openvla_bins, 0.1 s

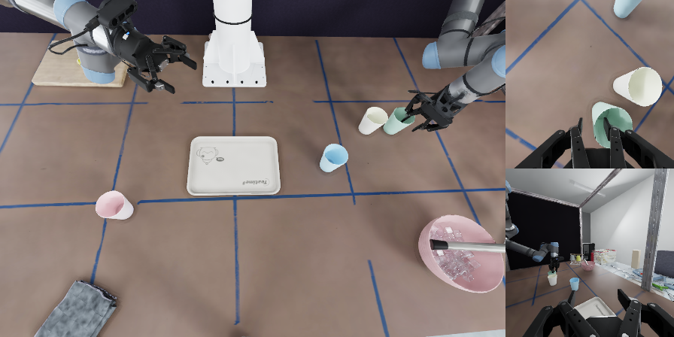R -159 -214 524, 86 51 1, -47 80 -38, 87. L 567 -160 794, -13 31 94, -66 -73 15, 47. Camera 704, 5 -41 -91

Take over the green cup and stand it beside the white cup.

128 128 128 128 128 128 254 130 125 117 128 128 128 249
